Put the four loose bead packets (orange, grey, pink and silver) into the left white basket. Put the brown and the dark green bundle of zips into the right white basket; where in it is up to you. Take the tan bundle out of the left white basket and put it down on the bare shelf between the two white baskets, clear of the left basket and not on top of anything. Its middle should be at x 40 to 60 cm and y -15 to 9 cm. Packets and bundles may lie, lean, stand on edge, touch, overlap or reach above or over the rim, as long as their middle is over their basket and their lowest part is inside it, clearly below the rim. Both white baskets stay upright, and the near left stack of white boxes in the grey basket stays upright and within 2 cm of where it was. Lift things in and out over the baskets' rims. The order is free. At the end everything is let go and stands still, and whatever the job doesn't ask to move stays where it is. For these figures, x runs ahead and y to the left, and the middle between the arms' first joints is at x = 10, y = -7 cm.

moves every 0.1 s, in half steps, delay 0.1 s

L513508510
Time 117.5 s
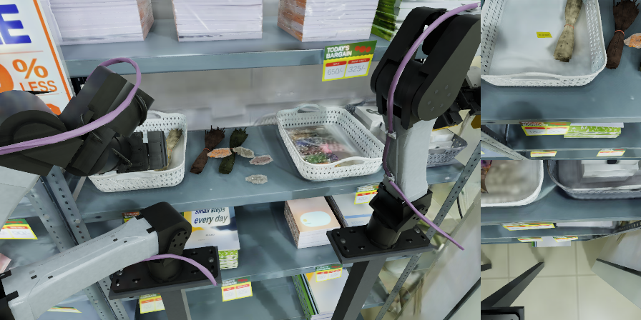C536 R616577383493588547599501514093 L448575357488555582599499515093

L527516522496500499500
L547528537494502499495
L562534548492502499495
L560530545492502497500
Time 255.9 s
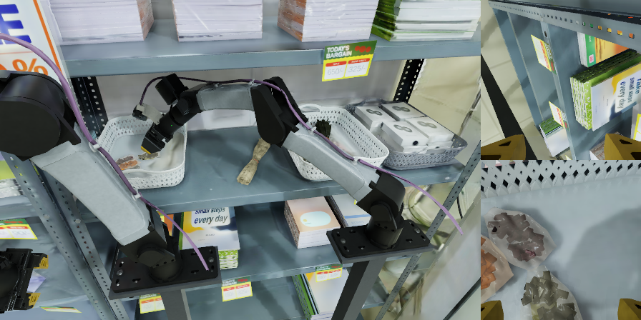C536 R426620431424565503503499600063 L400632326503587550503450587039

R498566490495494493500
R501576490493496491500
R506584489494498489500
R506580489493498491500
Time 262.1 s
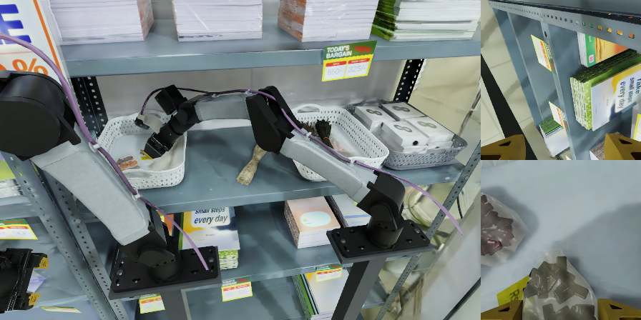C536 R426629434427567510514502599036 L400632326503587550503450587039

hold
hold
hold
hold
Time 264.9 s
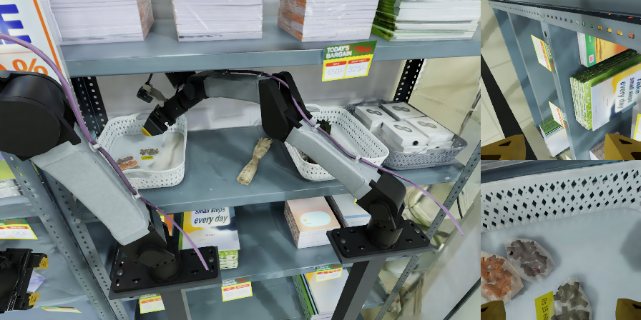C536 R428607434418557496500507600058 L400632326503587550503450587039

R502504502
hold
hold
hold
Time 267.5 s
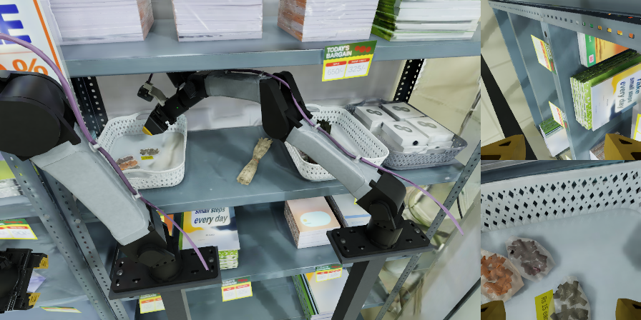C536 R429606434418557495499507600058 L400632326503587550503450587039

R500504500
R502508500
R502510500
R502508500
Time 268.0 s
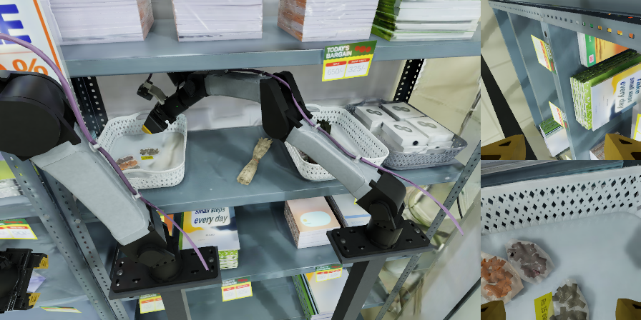C536 R429605434417556496499507600058 L400632326503587550503450587039

done
